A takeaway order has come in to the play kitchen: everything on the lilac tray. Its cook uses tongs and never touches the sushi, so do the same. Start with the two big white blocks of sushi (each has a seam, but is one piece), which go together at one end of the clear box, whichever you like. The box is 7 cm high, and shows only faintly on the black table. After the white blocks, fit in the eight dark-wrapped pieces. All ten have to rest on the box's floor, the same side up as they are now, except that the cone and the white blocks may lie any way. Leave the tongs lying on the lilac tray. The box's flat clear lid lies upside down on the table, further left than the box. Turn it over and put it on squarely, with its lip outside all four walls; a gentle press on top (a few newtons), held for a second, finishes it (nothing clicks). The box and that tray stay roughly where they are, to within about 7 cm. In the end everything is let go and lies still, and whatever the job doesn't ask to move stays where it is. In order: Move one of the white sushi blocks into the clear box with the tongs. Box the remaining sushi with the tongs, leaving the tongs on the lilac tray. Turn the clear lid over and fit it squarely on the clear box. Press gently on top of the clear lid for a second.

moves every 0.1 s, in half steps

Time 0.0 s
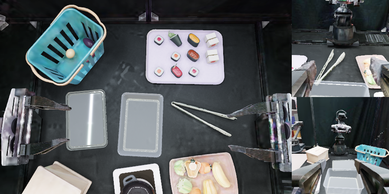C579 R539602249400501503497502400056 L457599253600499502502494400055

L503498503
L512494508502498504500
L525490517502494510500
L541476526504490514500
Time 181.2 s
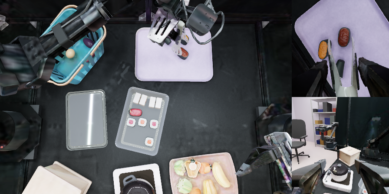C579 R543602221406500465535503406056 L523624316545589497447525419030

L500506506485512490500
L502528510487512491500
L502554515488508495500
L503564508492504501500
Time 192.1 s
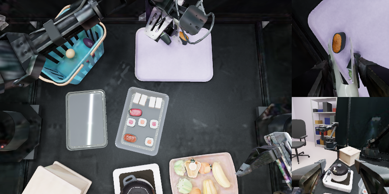C579 R543602221406500465535503406056 L523627323550587505445536424029

L503478521502498494500
L498472511
L496474510
L496472507
L496472510
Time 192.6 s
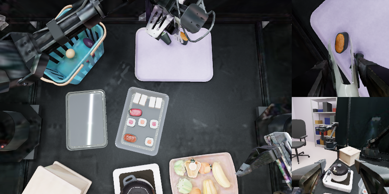C579 R543602221406500465535503406056 L523627324550586505445536425029

L496474507
L496480507
L496482505
L497484500
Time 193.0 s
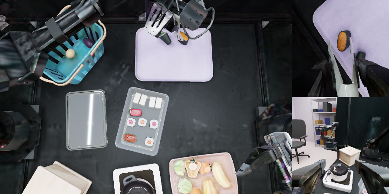C579 R543602221406500465535503406056 L523626325551586505446537424029

L500484497
L501490498
L501496498
L501496498
hold
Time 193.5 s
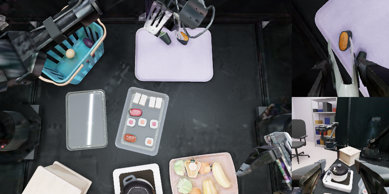C579 R543602221406500465535503406056 L523624325552585506446538425029

hold
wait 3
L501504498497508500500
L501510498497516500500
L502528504497516503500
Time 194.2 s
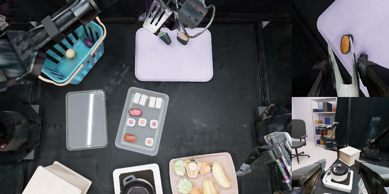C579 R543602221406500465535503406056 L523622324553584504444539427029

L499556513495510506500
L499568513493504508500
L499568510493502508500
L499566507496500507500
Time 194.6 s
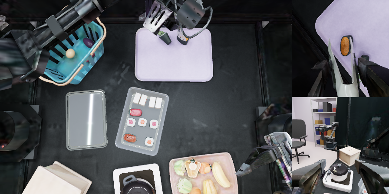C579 R543602221406500465535503406056 L524625325554584501441538429029

L496570505496500507500
L496558505496500507500
L495544503496502507500
L495536503496502507500
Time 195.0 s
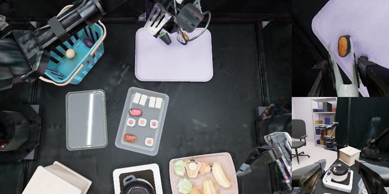C579 R543602221406500465535503406056 L524629326553585501441538429029

L495536503496500507500
L496534505498500506500
L497536503498500506500
L497530503
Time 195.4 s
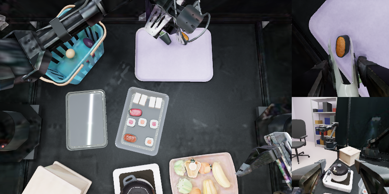C579 R543602221406500465535503406056 L524631325552585500440537429029

L496520505
L495514503
L497508500
L498504499
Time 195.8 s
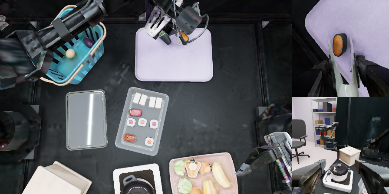C579 R543602221406500465535503406056 L523633326551586500440535429029

hold
hold
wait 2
L501500498498500499471
L501500498498500499471
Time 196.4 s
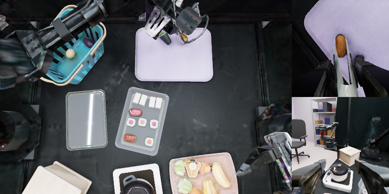C579 R543602221406500465535503406056 L523634326550586499439535428021

L501498498500500500479
L500498500500500500479
L501498498500500500479
L501480498
L503464497500498500490
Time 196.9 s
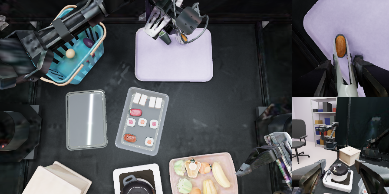C579 R543602221406500465535503406056 L523633326550587499439534428021

L500438479497486500490
L497422460496476502490
L491416428493474502490
L488404407492476501490
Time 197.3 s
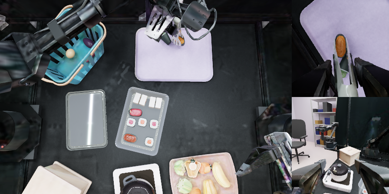C579 R543602221406500465535503406056 L522625320547588501450528418022

L480416398488476505490
L474432403485476508490
L471438403485476508490
L470438404486476507490
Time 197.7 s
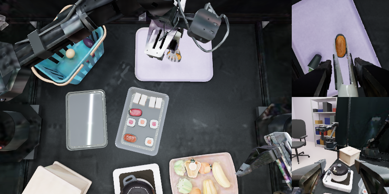C579 R543602221406500465535503406056 L518616303542591499463516408022

L462454395488478505490
L454468388489478504490
L451480380489480501490
L449488379490480499490
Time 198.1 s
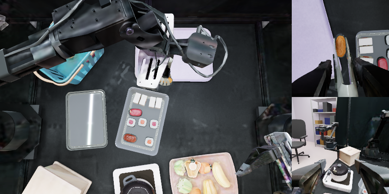C579 R543602221406500465535503406056 L511612284539592497477507403022

L450492381492482501490
L451494388492482501490
L462496413493488502490
L470498437494492500490
